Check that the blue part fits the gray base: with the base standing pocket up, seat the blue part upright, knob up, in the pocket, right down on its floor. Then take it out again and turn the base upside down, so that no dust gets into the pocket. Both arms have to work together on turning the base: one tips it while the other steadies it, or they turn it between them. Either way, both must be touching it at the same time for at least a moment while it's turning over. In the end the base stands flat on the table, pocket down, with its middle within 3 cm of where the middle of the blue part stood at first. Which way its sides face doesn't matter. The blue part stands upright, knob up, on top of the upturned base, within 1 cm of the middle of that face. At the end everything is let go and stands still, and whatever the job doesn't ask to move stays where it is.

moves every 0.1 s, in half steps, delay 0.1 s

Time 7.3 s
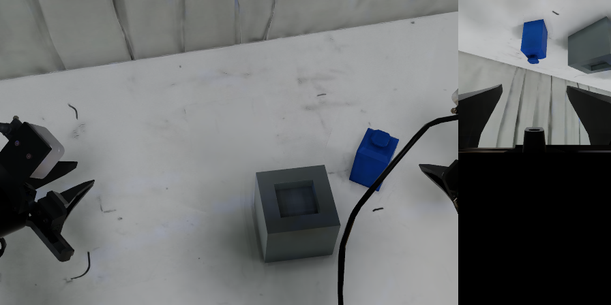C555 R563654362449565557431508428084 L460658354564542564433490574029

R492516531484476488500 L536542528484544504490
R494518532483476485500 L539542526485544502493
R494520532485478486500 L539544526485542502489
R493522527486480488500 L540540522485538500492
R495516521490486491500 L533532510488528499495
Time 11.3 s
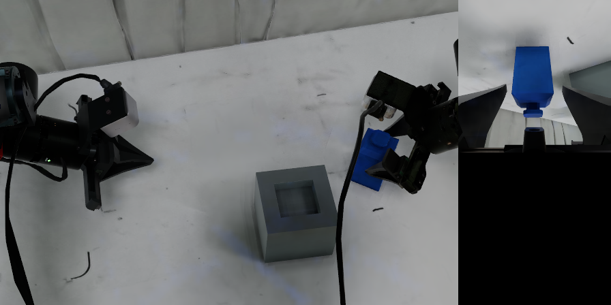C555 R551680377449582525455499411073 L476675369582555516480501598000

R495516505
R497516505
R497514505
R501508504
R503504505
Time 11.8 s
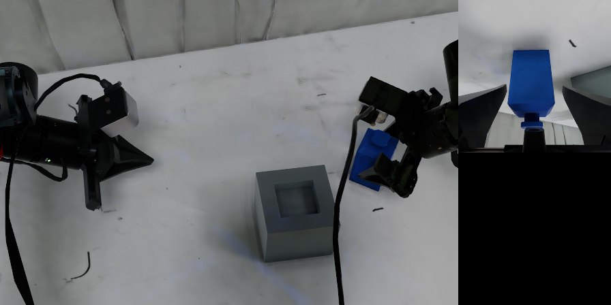C555 R549683377449582525455499411073 L476675369582555516480501598000

R503502503501502496460
R503502503501502496460
R503502503500502498460
R503502503500502498460
R501502502500500498460
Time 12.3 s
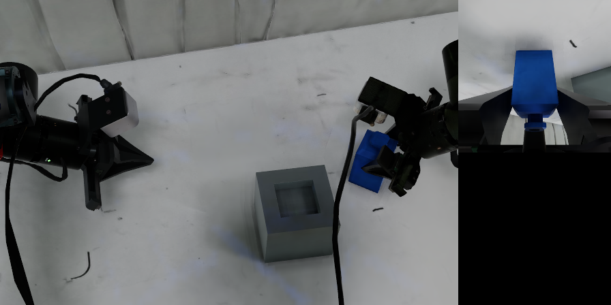C555 R549683377449582525455499411046 L476675369582555516480502598000

R501502502500500498460
hold
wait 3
R502478500
R502454500
R499410498499486504490
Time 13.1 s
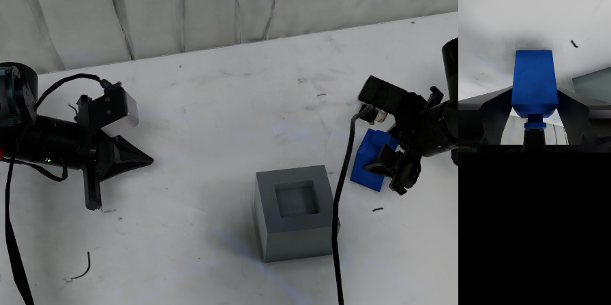C555 R550681378451583525454500411046 L476675369582555516480502598000

R493382496496472509490
R472386472493462513490
R451406449488456514490
R436446435488456514490
R432470436490460514490
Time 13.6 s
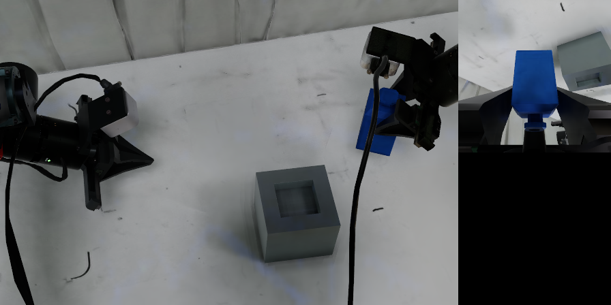C555 R546660376444582512475497403046 L476675369582555516480502598000

R440484444493468513490
R442486451493472513490
R437488447493472513490
R437490447492474515490
R456490462495482513490
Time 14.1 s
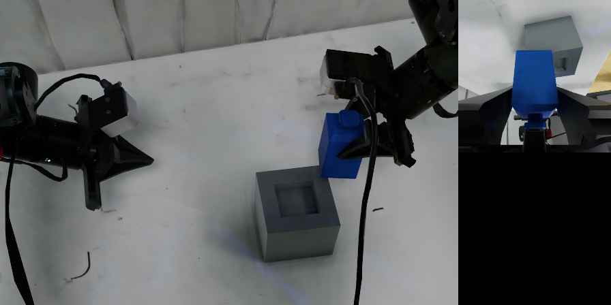C555 R532658364440580493500492400046 L476675369582555516480502598000

R467498469496488509490
R467502467494490507490
R467502469494492509490
R471500476496494509490
R476498480496496509490
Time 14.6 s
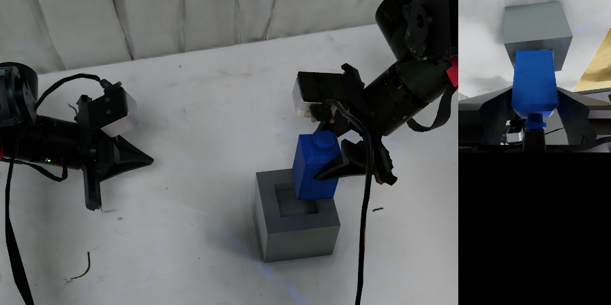C555 R525659358439578486510490401046 L476675369582555516480502598000

R478496482496496507490
R480496483496498507490
R480496483496498507490
R480494483494498507490
R481492485496496509490
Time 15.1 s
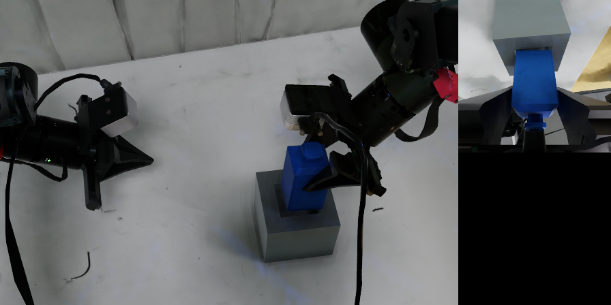C555 R522661355439578484513490401046 L476675369582555516480502598000

R487492486496498509490
R490492489496498507490
R492492490496500507490
R492490492496500507490
R494490492496500507490
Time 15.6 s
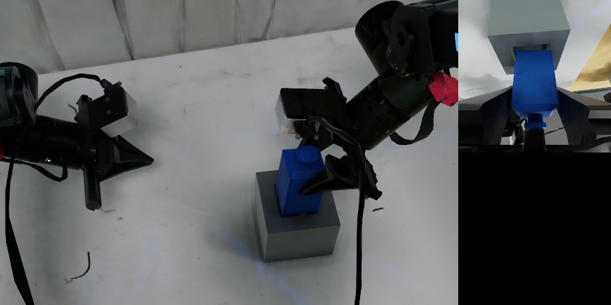C555 R521661354439577483514490401046 L476675369582555516480502598000

R494488492496500507490
R495490495
R497494497
hold
hold
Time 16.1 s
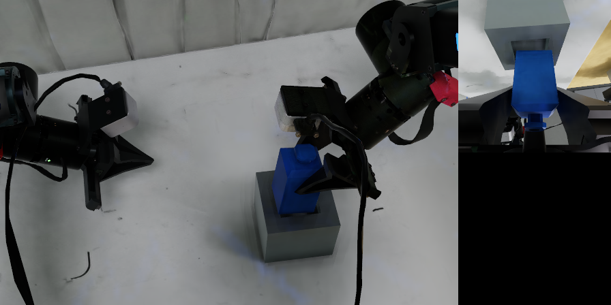C555 R520660354437575483515490402046 L476675369582555516480502598000

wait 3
R504502501
R506502501500498500490
R504502501
hold
R500506506
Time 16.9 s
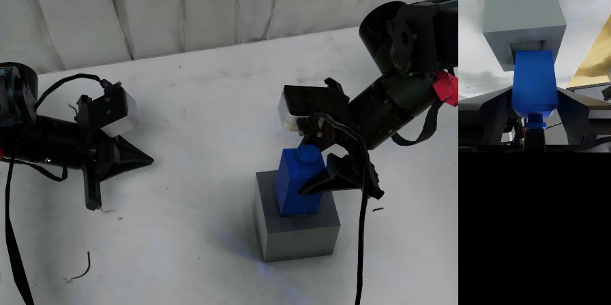C555 R521660353437575482514488402046 L476675369582555516480502598000

R503510511
R505512512
R505510512
R503510511
R503512511
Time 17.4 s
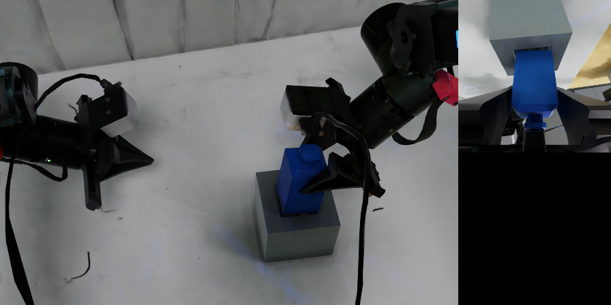C555 R522662355437575482514488402046 L476675369582555516480502598000

R502514507505500497490
R500512506509500496490
R500514502517498488490
R498516500523498483490
R500512502518500486490
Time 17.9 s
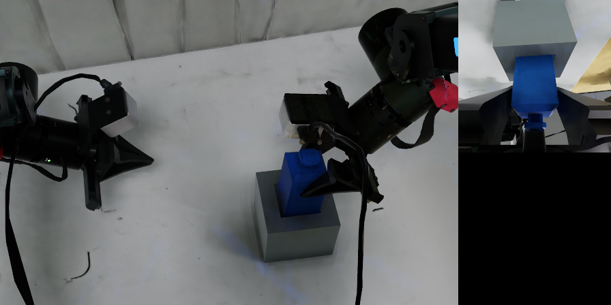C555 R522665355439578485515493401046 L476675369582555516480502598000

R501512504511502490490
R503516505508502494490
R503512505505500495490
R503508505
R503508505
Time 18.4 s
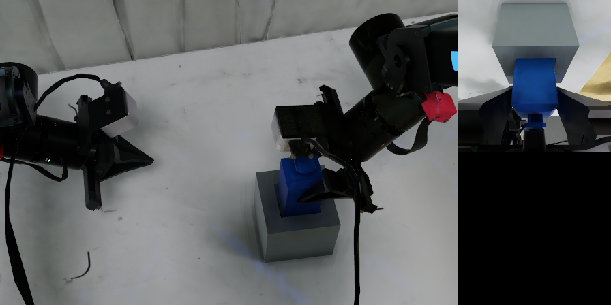C555 R521666355442581490515499401046 L476675369582555516480502598000

R503510505
R503510505
R503508505
R503508505
R500500500500500500490
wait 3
R494500515500502500490
R489498528500504500490
R483496553500512498490
R479496569501518496490
R485498550503514497490
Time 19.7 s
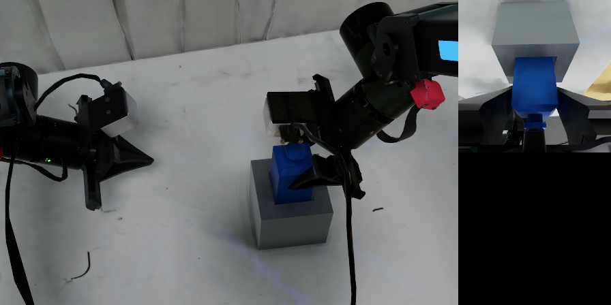C555 R518666361442581492511498401046 L476675369582555516480502598000

R485496550500514498490
R478496563500516498490
R485496550502512499490
R488498538500510498490
R488496540500510500490
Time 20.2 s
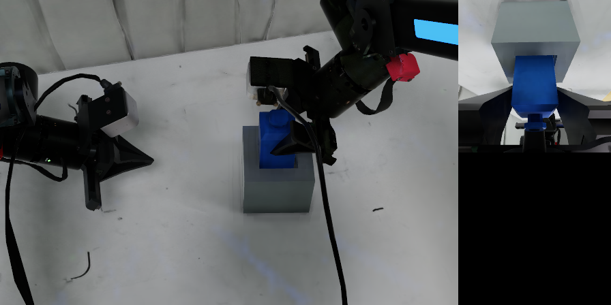C555 R514666373443582498501499400046 L476675369582555516480502598000

R488496540502510500490
R490496531502508500490
R495482519
R497466512
R512448526500510500490
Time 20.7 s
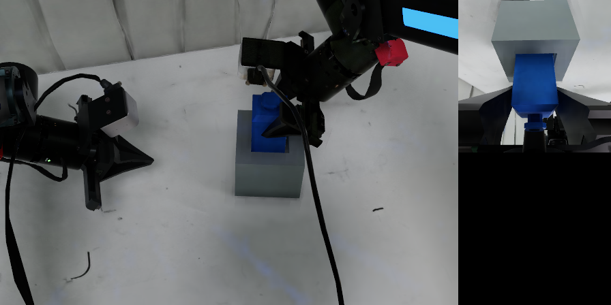C555 R512665379443582501496498400046 L476675369582555516480502598000

R528432546500520500490
R542452564502530499490
R548484565500534498490
R537502550498528500490
R534512554500530500490
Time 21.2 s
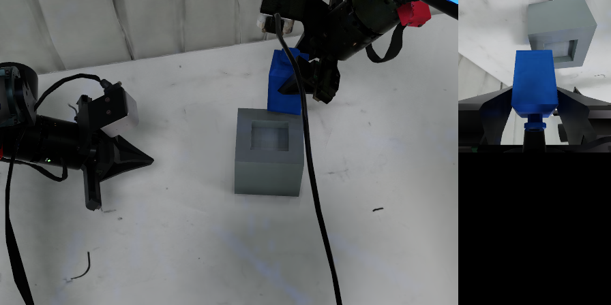C555 R519656390445583511478499402046 L476675369582555516480502598000

R534518560502534500490
R527514550502528500490
R527520550502530500490
R528530554502534500490
R526526546504528501490
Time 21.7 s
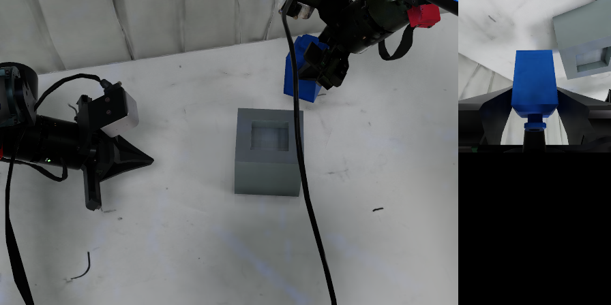C555 R525661401449583523456498410046 L476675369582555516480502598000

R529536542502526500490
R526542544502528500490
R526548546502528500490
R520544534502520500490
R511536521504512501490
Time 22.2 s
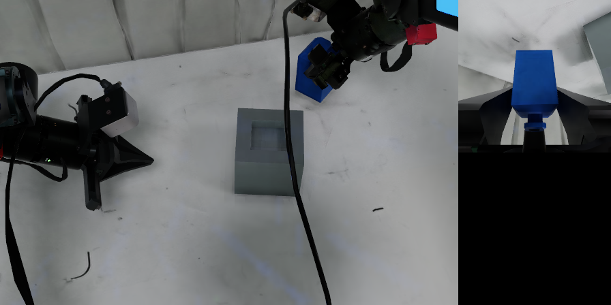C555 R531672410455583533439498421046 L476675369582555516480502598000

R507532514502506499490
R505526514502506499490
R505520512
R503514513
R503514511
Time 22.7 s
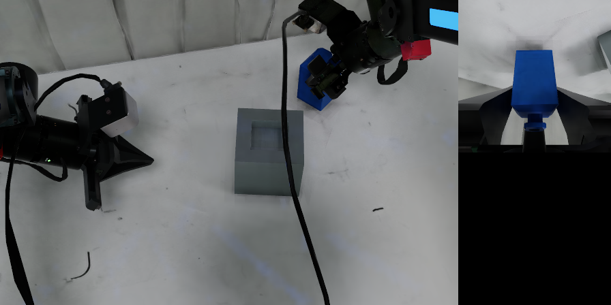C555 R532679412457583535436499424046 L476675369582555516480502598000

R506516510
R506514510504504501490
R505512512
R504506509
R504502507
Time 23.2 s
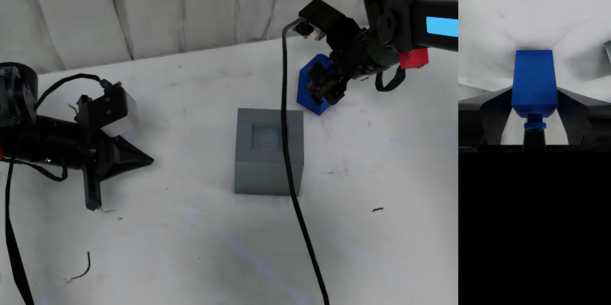C555 R533682412457583536435499424046 L476675369582555516480502598000

R504500507502502499528
R505500505502502499527
R505500505502502499523
R503500505502502500505
R503500503
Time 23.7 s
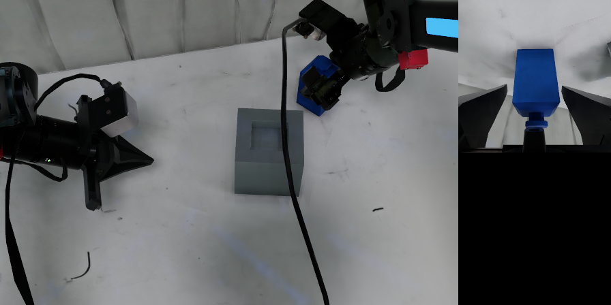C555 R533682413457583536435499424071 L476675369582555516480502598000

hold
hold
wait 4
R508480494 L505502503
R514460487 L511504507
R519438480501494502500 L518506511
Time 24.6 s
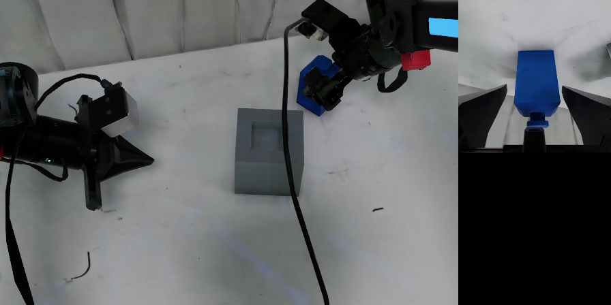C555 R534681412458583537434499425072 L476675369582555516480501598000

R521430472502488507500 L523504514
R518440469502486509500 L521504514
R508466452504476516500 L523506516
R498486435507468520500 L524508518
R490506434510464525500 L528508519
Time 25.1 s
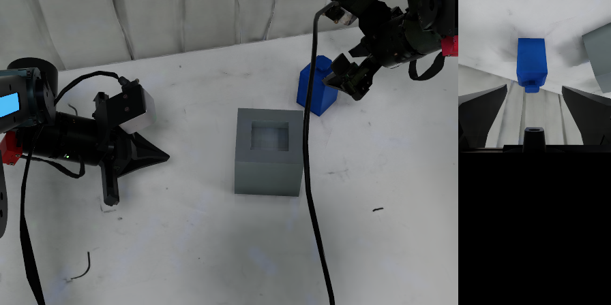C555 R539669404448579534441496419072 L481677372582554516480501598000

R483510442512462526500 L530508520
R480514448514462526493 L528508519
R483514446514462526493 L528510519
R483520446514462526492 L528508519
R483524444512462526495 L528508519
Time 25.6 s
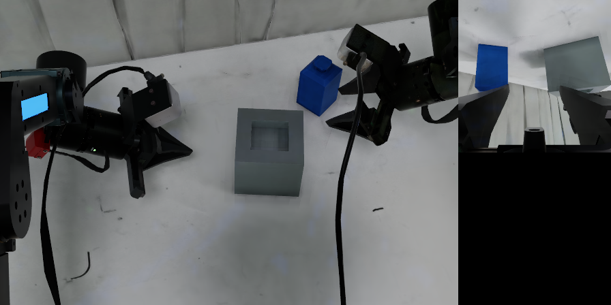C555 R537674390427564522466493406065 L489678376583554515481502598000

R479530445512462526493 L531508518
R477532451510466525495 L527508515
R483524463506476518500 L518506511
R483522477505484514500 L512504509
R484520488503488511500 L509502506
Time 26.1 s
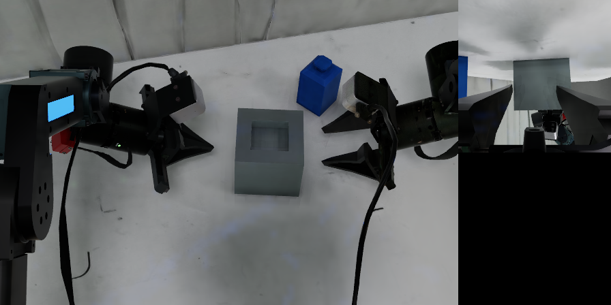C555 R533682380414551508490497401057 L495679378583554515481502598000

R484522490502490509500 L509502506
R485514492502492509500 L507502506
R485510494502492507500 L505504505
R487508495502492507500 L505504505
R489508493500494506500 L505504505
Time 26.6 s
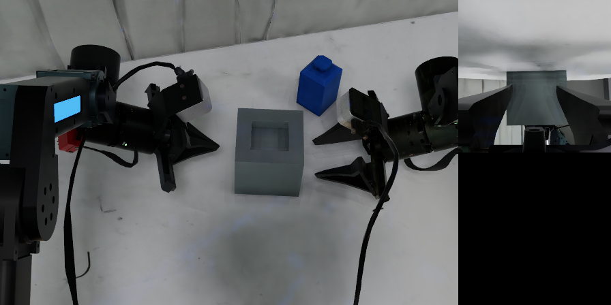C555 R531687379412547504496499400057 L497679378583554515480502598000

R490508491500494506500 L505504503
R490508491500494506500 L503504503
R491504494500496506500 L503504505
R493500496 L501502504
R495496497 L499502504
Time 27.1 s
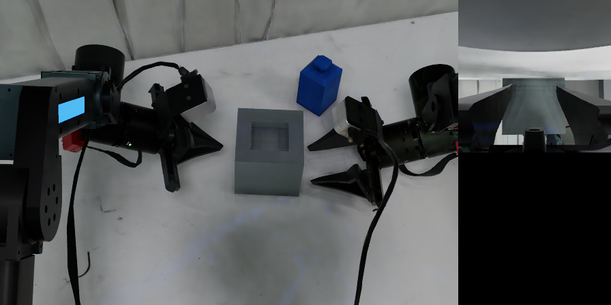C555 R530689378411545502498500400057 L498680378583554515480502598000

R495496495 L499502504
R495496495 L499502504
R495496495
R497498495
hold
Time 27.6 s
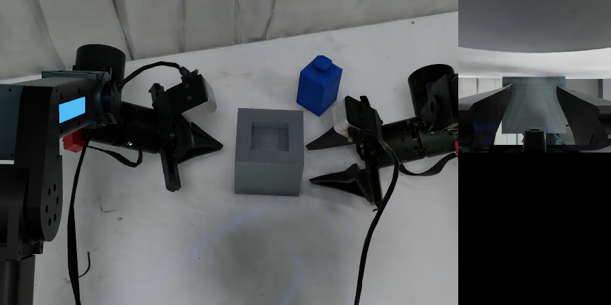C555 R529689378410544502499501400057 L498680379582555516480502598000

hold
hold
hold
hold
R493504504500504500500 L510498509500504500500
R484510508500508500500 L521498516500508500500
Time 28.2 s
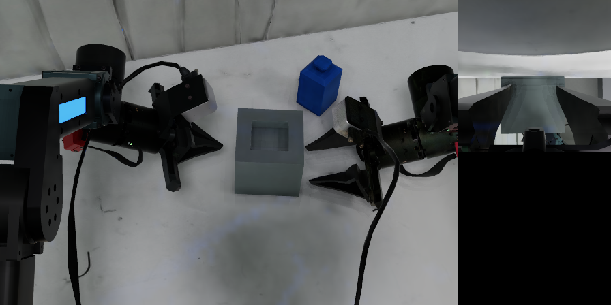C555 R529689378410543501498500400057 L498680379582555516480501598000

R480508507500506500500 L525500506498508500500
R484504508 L524504496
R493504504 L522490495
R498506501 L523476498
R501504502 L538462495
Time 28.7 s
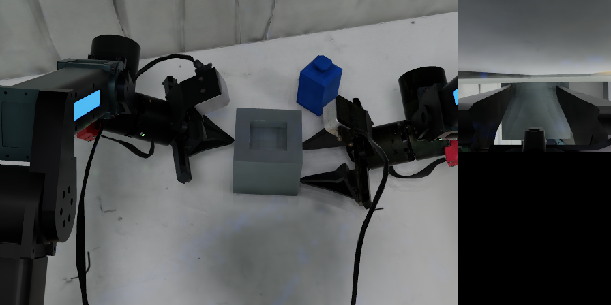C555 R526690379410542504495498400057 L502679381582556514482502598000

R504504501 L551452494
R508504500 L560452492
R513502499 L560458490
R523502498 L562468491
R530500497 L562476493
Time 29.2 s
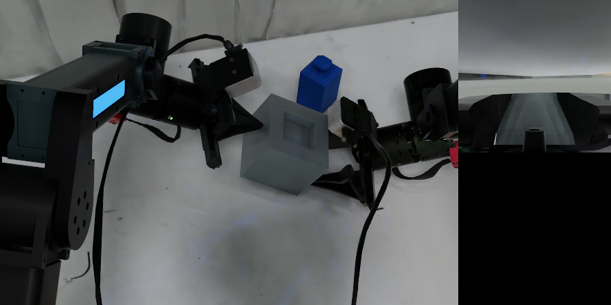C555 R528690379410544504495498400057 L513670381583555513484501599000

R537498499 L559484496
R540500498 L554488497
R538500497 L547490501
R536500497 L541492502
R530500497 L507496504
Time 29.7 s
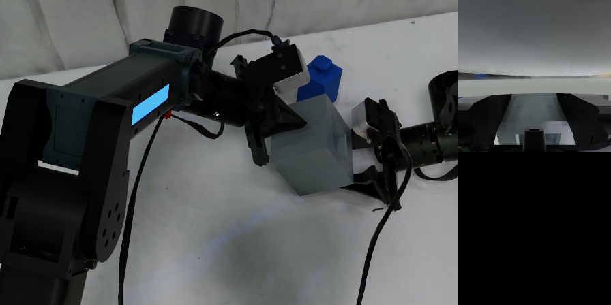C555 R536690379410543504495499400057 L527667379583555512484502599000

R526500496 L478498505
R528500495 L453510507
R534498496 L443518506
R532498496 L458532502
R524498496 L476546498
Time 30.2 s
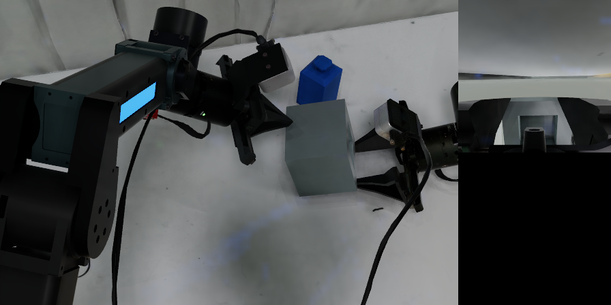C555 R543691379410543504495499400057 L520669381582556514482502598000

R511498497 L495546495
R504498499 L505534497
R494498500 L512514501
R486498499 L516504500
R482498500 L521500497
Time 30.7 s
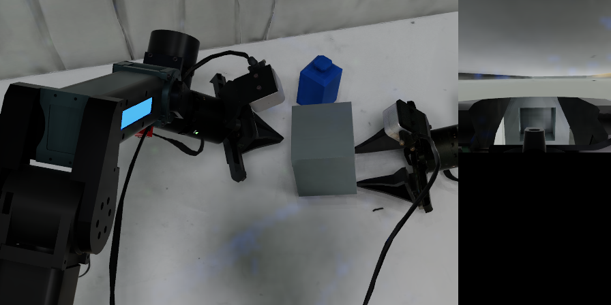C555 R545691378410543504495499400057 L519677380582556513483502599000

R483496502 L521498499
R489492503 L525488500
R493490502 L534476496
R498490501 L547466493
R498490501 L556458491
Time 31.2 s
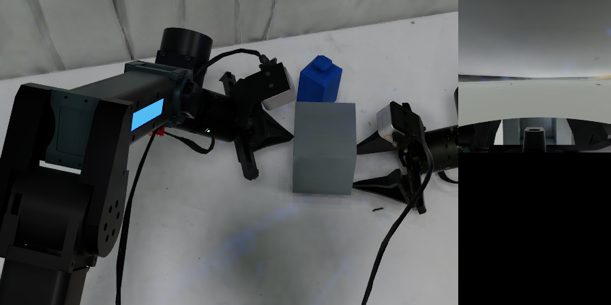C555 R544692378410544504495499400057 L523676381581556514482502598000

R506492501 L562460491
R513492499 L562466493
R523492500 L561474495
R533496498 L556480500
R540500496 L554488499
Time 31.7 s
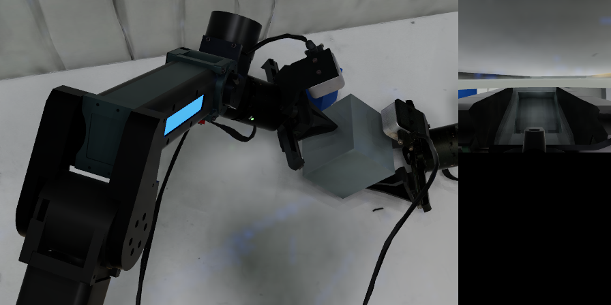C555 R546690379410543504496500400057 L537668379583555512484502599000

R541508492 L553498501
R541508494 L545504501
R539508493 L539506501
R539506491 L497506503
R542506490 L462508505
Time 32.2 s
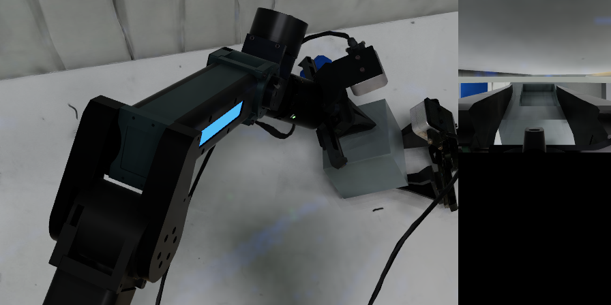C555 R554690379409542505495500400057 L548667378583555512484502599000

R529508491 L459506506
R533508490 L463492507
R537510491 L470482503
R538508489 L475482500
R528508488 L473488501
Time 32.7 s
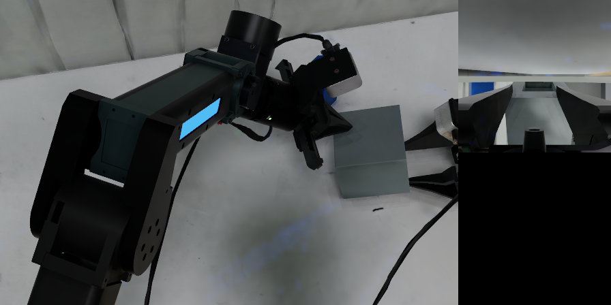C555 R562690379409542505495501400057 L540669379582556513482503598000

R517506490 L475492500
R515508491 L479490501
R517510490 L481490501
R517510490 L484490500
R515510489497498495500 L484490500
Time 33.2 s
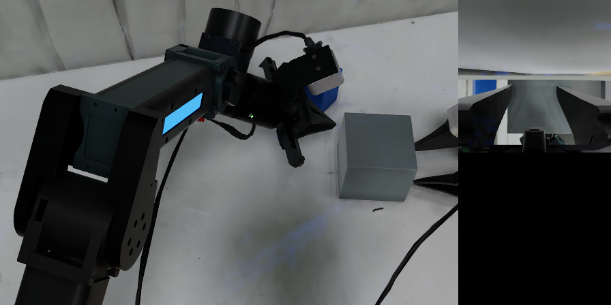C555 R566689378409541505495501400057 L535668379582556513483503598000

R515510489497498495500 L483490502
R513510489497498495500 L487490501
R511510490497498495500 L494490500
R506510491495498495500 L498490500
R504510491495498497500 L500492500
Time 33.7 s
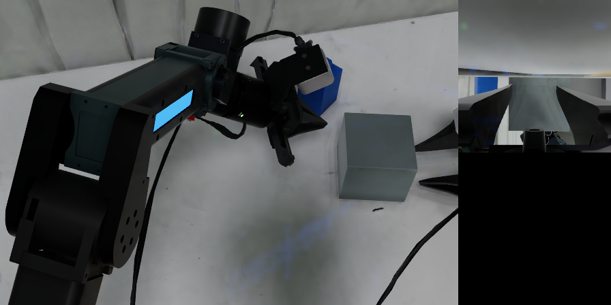C555 R567689378409542506494501400057 L532668380582556513483503598000

R504510491495498497500 L500490500
R504508491 L500490500
R504508493 L498492501
R503504495
R502502499
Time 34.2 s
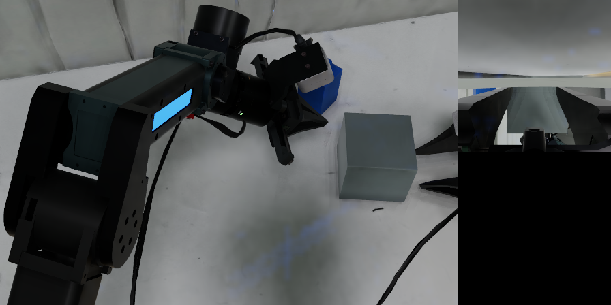C555 R568690377410543504495500400057 L532667380582555513483502599000

hold
hold
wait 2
R502480499 L492500498
R504460499500502498500 L484500498
R505434503498508493500 L474498498
